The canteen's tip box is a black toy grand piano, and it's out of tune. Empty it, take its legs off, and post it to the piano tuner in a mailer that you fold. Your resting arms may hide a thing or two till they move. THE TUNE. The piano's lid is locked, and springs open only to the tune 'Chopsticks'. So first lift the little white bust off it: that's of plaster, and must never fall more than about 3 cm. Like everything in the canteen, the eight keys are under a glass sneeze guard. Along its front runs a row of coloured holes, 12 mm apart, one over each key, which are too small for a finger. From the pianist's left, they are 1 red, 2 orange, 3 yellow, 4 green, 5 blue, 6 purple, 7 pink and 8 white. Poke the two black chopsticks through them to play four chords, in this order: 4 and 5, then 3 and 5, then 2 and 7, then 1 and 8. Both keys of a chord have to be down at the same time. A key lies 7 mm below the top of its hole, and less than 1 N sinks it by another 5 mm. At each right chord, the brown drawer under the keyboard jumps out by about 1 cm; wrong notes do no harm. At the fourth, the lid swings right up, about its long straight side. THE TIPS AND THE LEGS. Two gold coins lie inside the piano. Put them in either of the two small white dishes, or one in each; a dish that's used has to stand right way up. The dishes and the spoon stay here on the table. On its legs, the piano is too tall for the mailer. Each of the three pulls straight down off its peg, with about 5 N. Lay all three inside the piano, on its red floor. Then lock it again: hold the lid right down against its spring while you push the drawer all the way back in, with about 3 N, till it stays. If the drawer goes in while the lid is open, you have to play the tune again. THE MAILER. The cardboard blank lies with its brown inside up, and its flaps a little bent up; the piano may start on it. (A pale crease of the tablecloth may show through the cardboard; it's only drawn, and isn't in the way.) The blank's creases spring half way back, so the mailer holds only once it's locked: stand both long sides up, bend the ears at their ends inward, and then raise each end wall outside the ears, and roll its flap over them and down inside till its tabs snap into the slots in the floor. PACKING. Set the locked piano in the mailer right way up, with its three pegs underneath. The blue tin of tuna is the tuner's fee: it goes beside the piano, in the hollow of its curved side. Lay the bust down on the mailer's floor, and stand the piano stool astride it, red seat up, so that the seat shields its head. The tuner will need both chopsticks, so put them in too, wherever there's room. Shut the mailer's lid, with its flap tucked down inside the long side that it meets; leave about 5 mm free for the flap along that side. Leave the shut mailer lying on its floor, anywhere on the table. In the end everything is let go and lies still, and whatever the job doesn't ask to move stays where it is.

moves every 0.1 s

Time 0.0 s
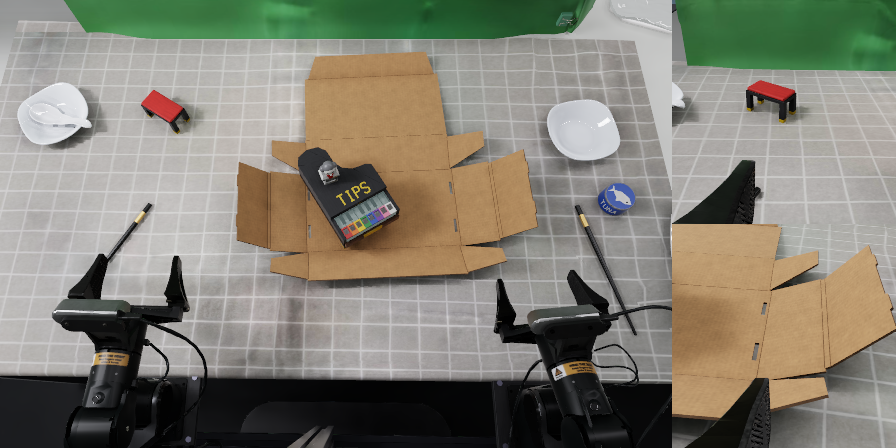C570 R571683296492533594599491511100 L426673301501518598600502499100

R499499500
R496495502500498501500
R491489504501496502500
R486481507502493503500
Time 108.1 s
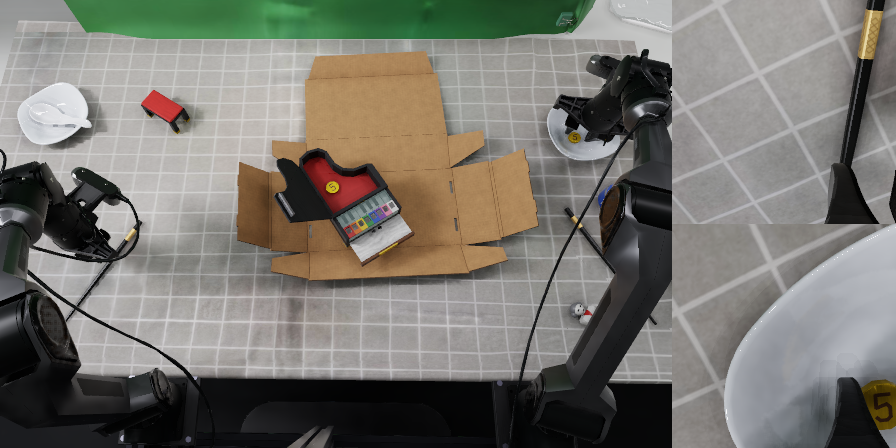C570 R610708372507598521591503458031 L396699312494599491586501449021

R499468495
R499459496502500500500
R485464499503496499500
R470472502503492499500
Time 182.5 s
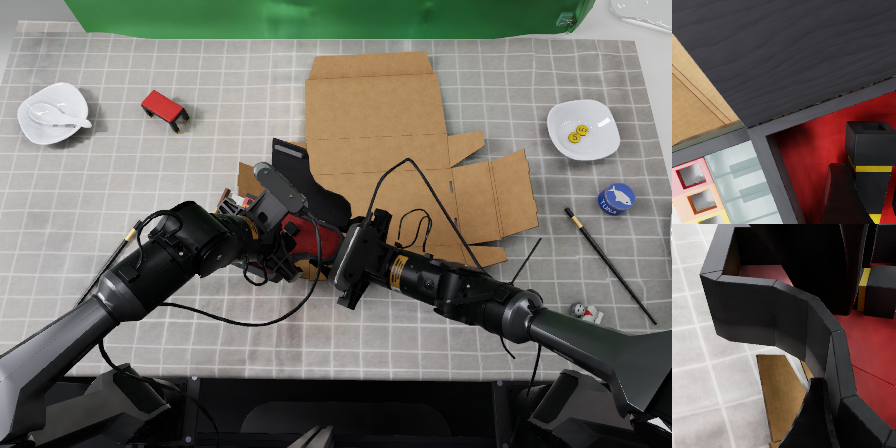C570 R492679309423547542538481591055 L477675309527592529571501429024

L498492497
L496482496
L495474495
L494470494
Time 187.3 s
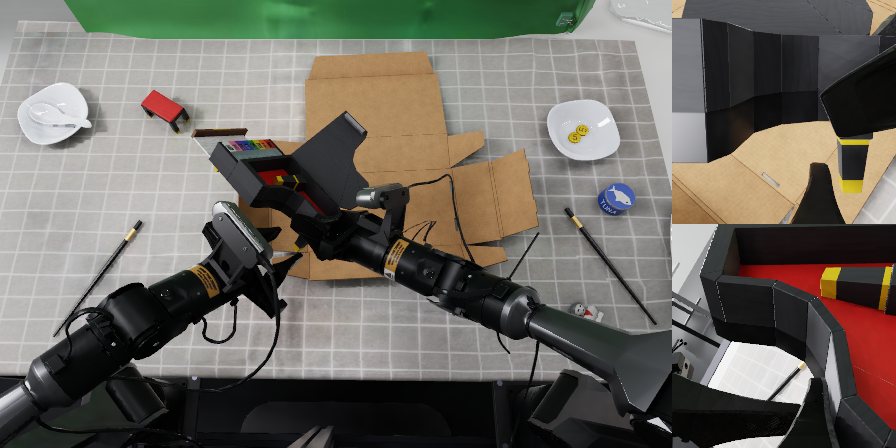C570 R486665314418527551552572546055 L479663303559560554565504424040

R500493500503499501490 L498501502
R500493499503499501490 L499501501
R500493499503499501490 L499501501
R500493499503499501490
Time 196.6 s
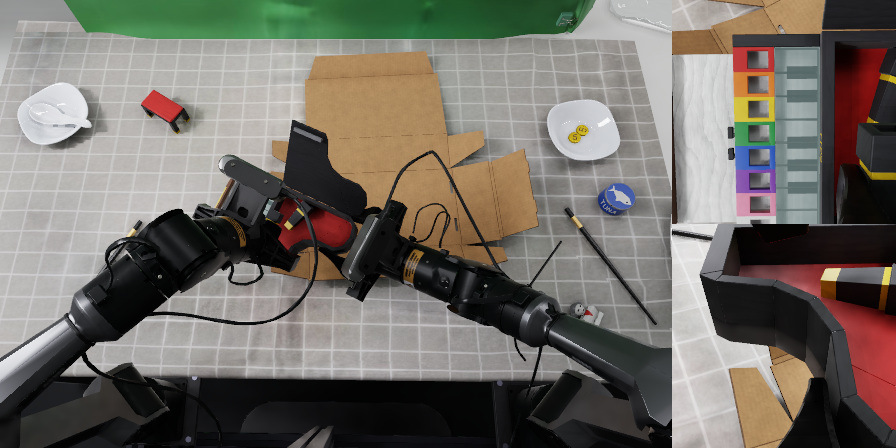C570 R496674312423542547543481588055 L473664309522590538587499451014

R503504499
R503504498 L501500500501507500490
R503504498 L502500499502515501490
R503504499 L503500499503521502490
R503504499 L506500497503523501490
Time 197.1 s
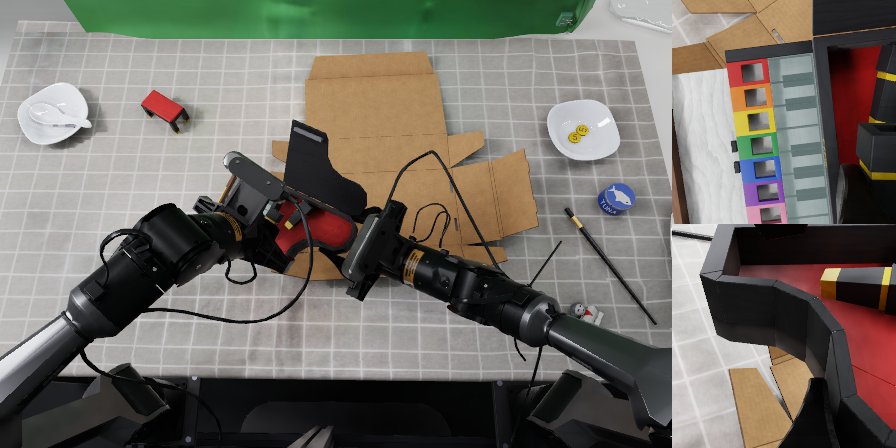C570 R496673312423542548544481588055 L473665309525590536579503439014

R503504498 L506500496503524501490
R503504498 L506500496503524500490
R503504498 L506500496503524500490
R503504498 L506499496503524500490
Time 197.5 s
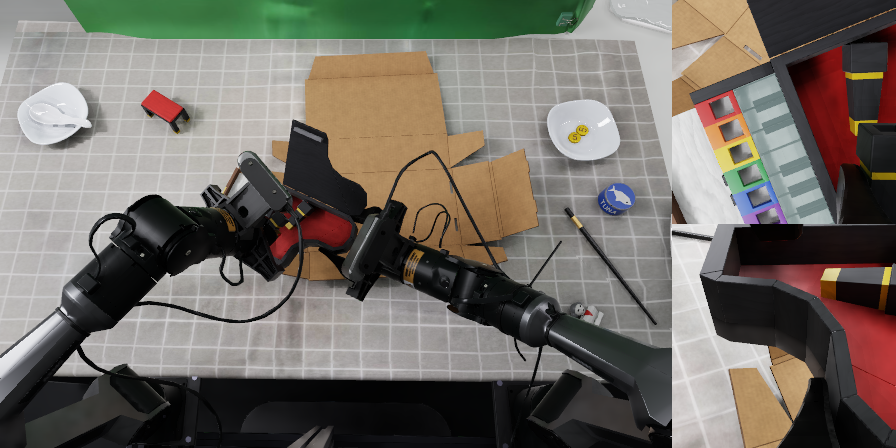C570 R496673312423542548544481588055 L473665309531590532564505423014

R503504498 L506500495503524501490
R503503499 L506500495503524501490
R502502499 L506501495502523501490
R502502499 L506502496502523501490
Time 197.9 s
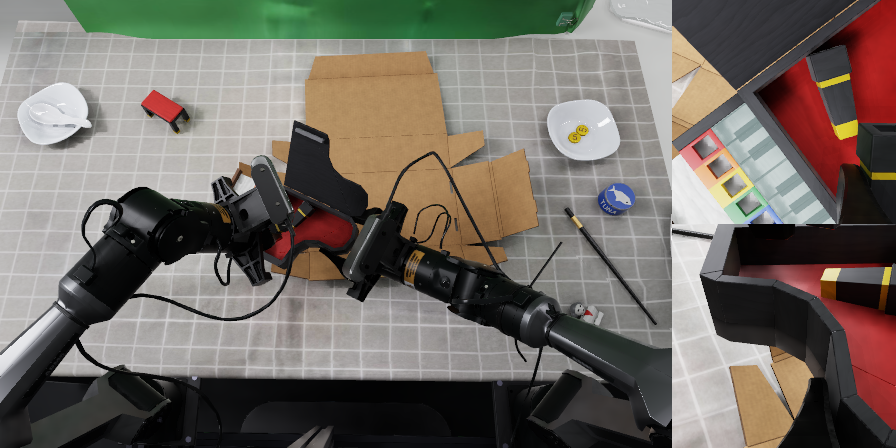C570 R496674312423542548544481588055 L474665309537589526542510410014

R502502499 L506505497501515500490
R502502499 L505507498500509499490
R502503499 L505508499499503498490
R502502499 L504510499
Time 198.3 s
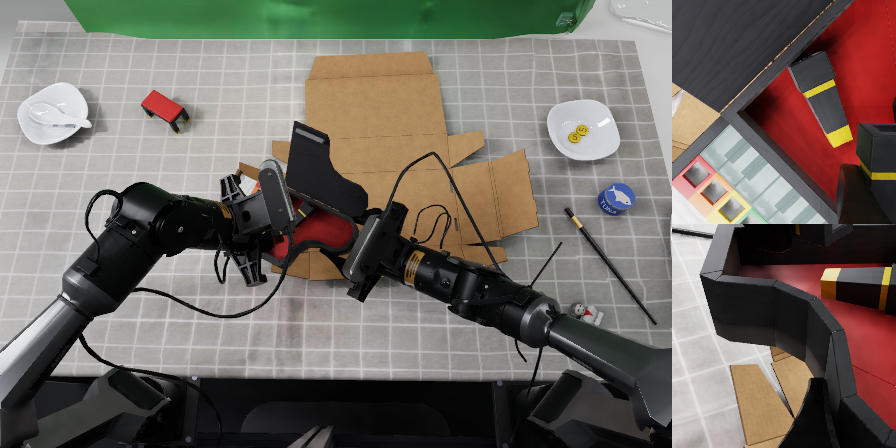C570 R496674312423542547544481588055 L475666309539589522529511405014

R502502499 L504511500
L504511500
L504509500
L503506499
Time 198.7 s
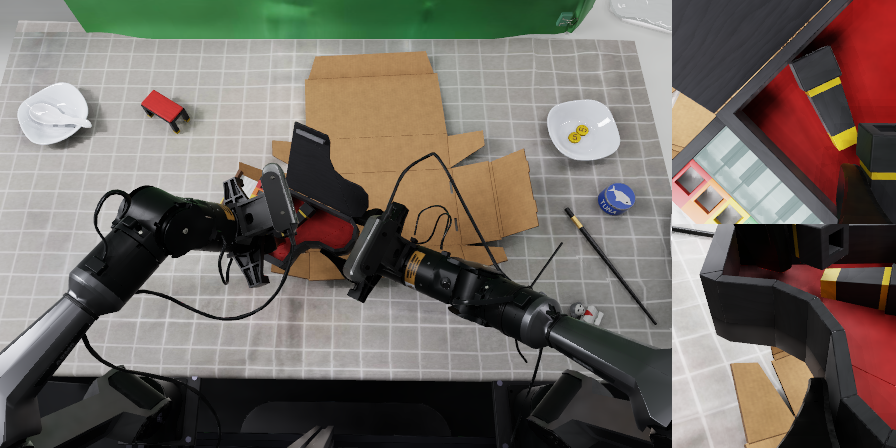C570 R496674312423543547544482588055 L475669309539589522529511405014

L503503499
L503502499
L503502499
L503502499
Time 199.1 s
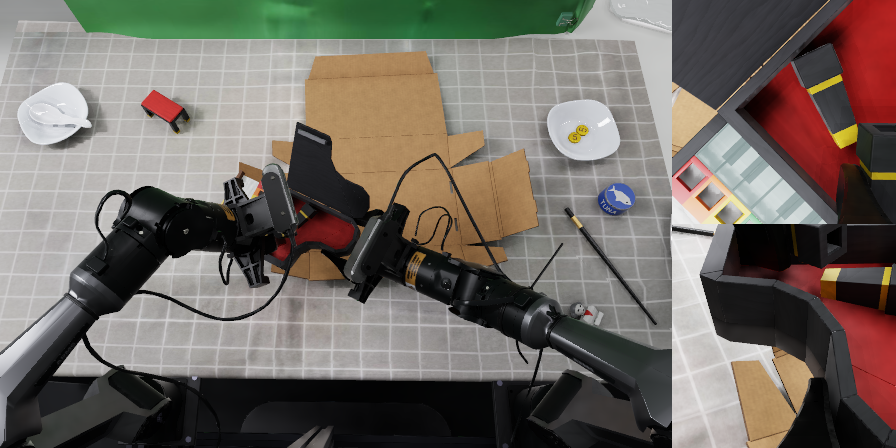C570 R496675312423543548545483588055 L475669309539589522529511405014

L503502499
L502501499
hold
hold
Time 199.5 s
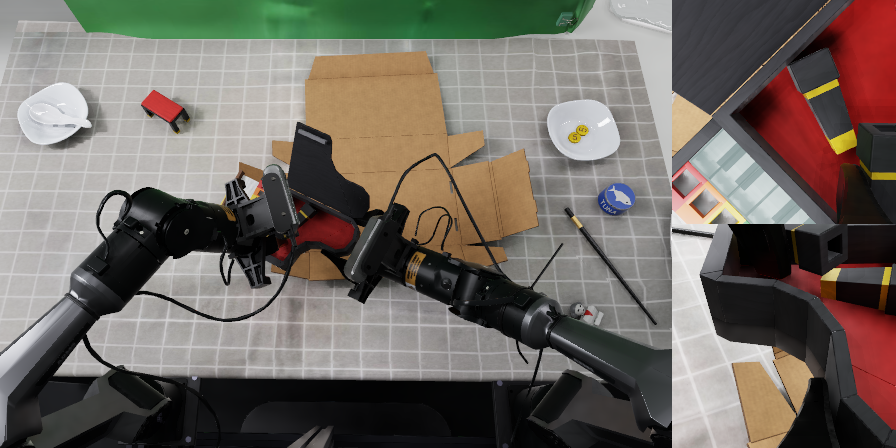C570 R496675312423543547545483588055 L476670309540589522529510405014

hold
L501503497500500501490
L502504495
L503504494501501502490
L502506496
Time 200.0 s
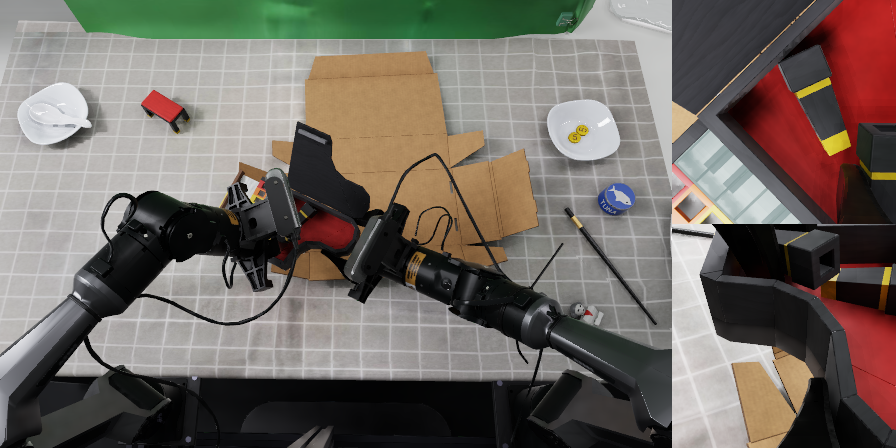C570 R496675312423543548545483588055 L476671308540589521529510405014

L501506498
L500507500
L500506499
R499498501 L499504499
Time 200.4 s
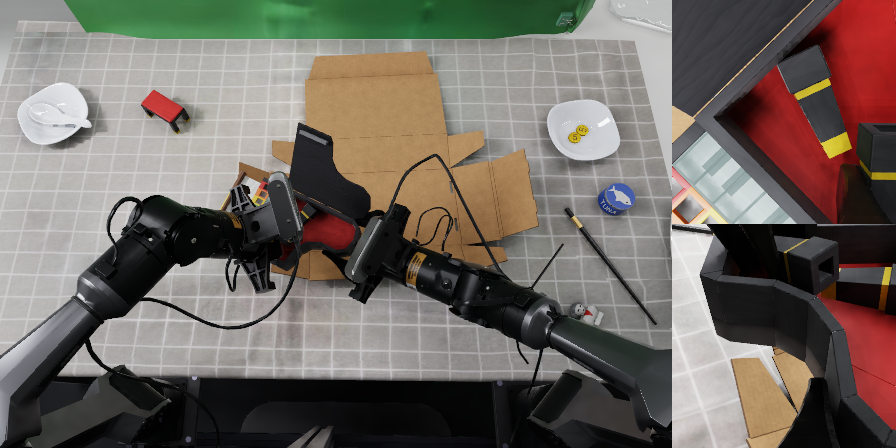C570 R497675312424543548545483588055 L477672308540589522529511405014

R498498501 L499503498
R498498500 L499503498
R498498500 L498503498
R498498500 L498503498
R498498500 L498503498
R498498500 L498503498
R498498500 L498503498
R498498500 L498503498
R498498500 L499503498
R498497500 L499502498
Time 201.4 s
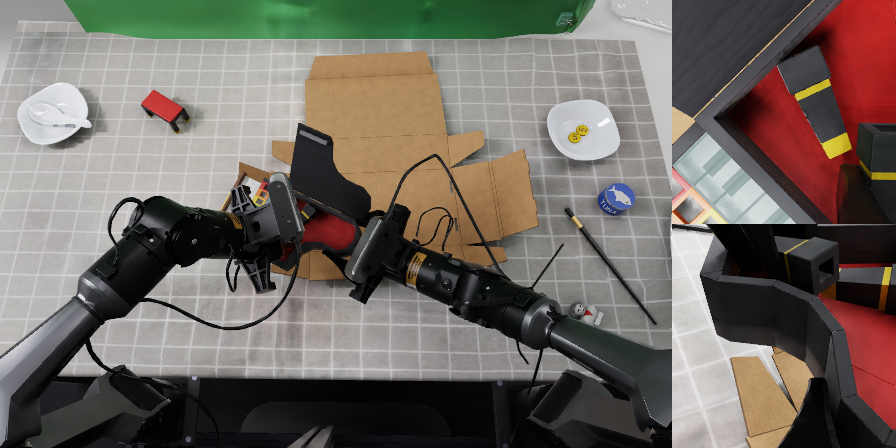C570 R497675312424544548545483588055 L477673308540589523529511405014

R498497500 L499502498
R498497501 L499502498
R498497501 L499502498
R498497501 L499501498
R498497501 L499501498
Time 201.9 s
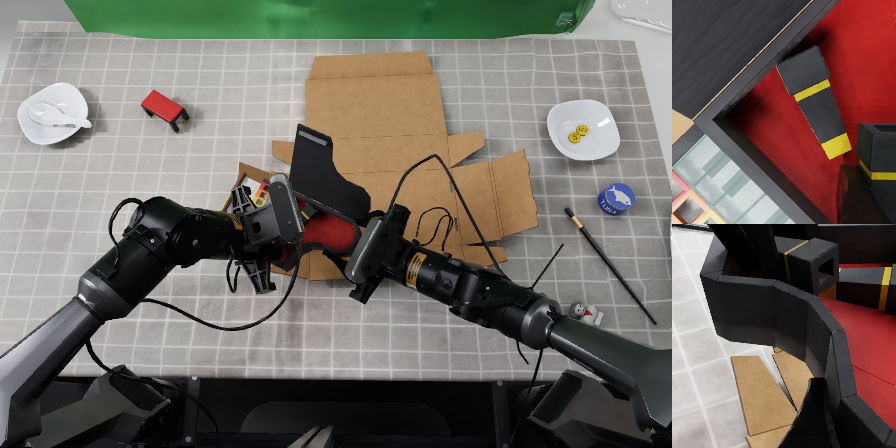C570 R497675312424544547544482588055 L477673308540589523528511405014

R498497501 L499501499
R498497501
R498497501 L499501499
R498497501 L499501499
R498497501 L499501499
R498497501 L500504498
R498497500 L500507498
R498497501 L500506498499499501514
R498497501 L500505498499500500507
R498496501 L500503498
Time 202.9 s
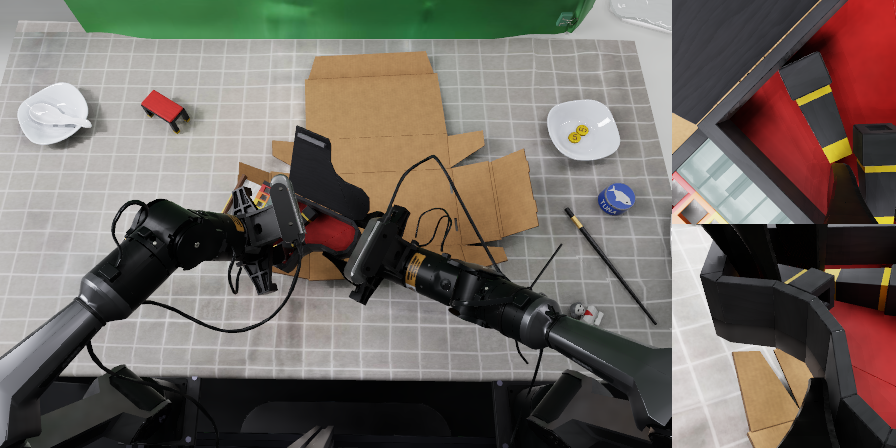C570 R497676311424545547544482588055 L477674308540589523529512405021

R499494501 L499504498
R499494501 L499504498
R499494501 L499503498
R499494501 L499503498
R499494501 L497493498
R499494501 L496483497
R499495501 L496477497
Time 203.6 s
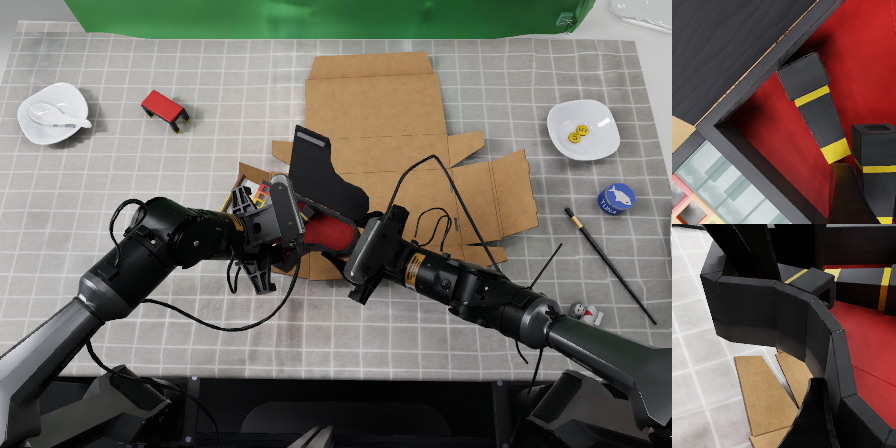C570 R496675311423543547544483588055 L477672308539589522528512405021

R500497501 L496473497
R501501501 L497477498
R503505501 L498481499
R504507500500500497490 L499486500
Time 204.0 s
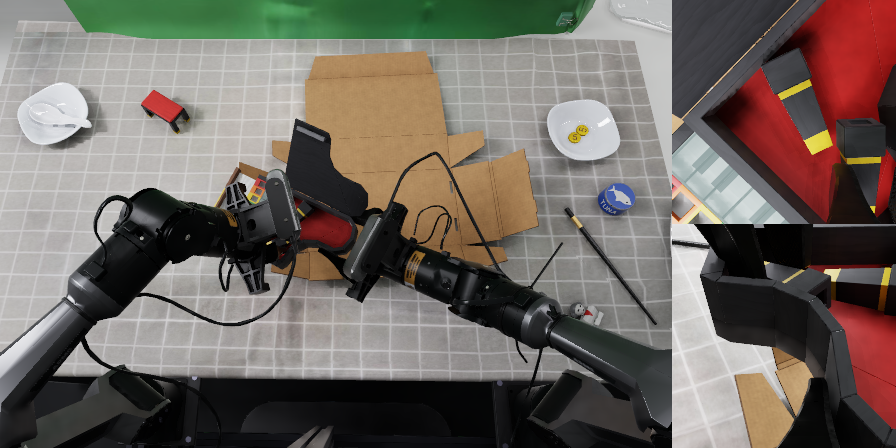C570 R495673312422541547545484588055 L476668306538590520527510404021

R504507500500500496490 L500488501
R504507500500500496490 L501490502
R504508500501500496490 L501490502
R504508500501500496490 L501490502
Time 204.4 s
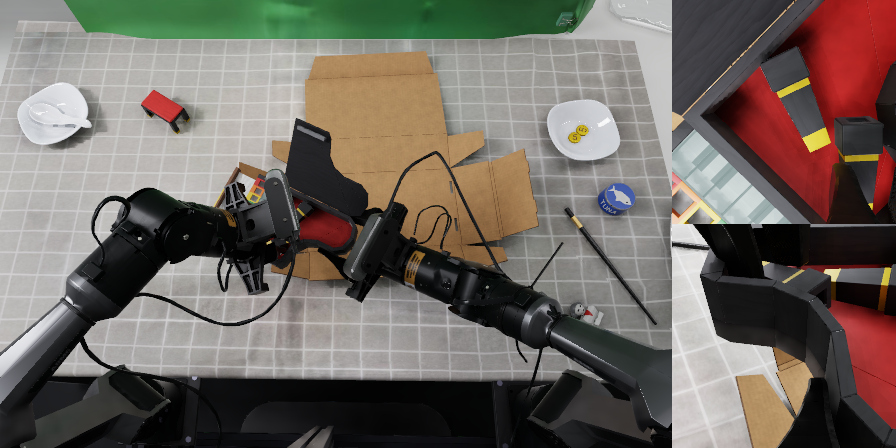C570 R495673312422541547545485588055 L476667306538590520527510404021

R504508500501500496490 L501491502
R504508500501500496490 L501491502
R504508500501500496490 L501491502
R504508500500500496490 L501491502
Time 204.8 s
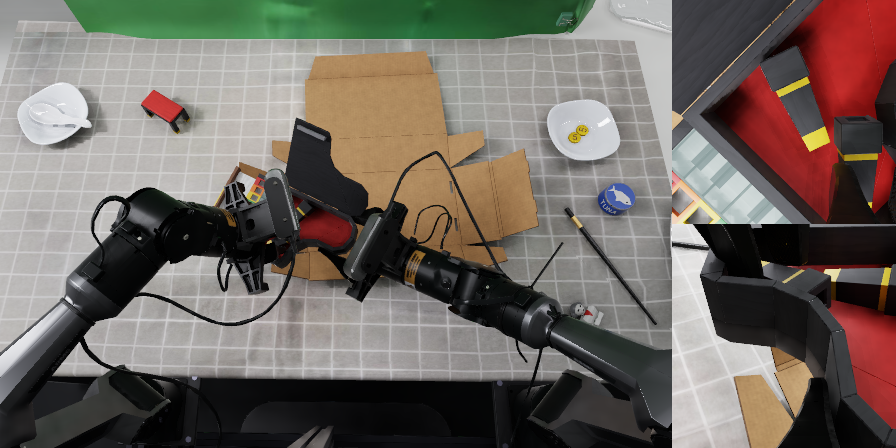C570 R495673312422540547545484588055 L476667306538590520527510404021

R504508499500500496490 L501491502
R504508499500500496490 L501492502
R504509499501499495490 L502494502
R504510499501499495490 L502496501
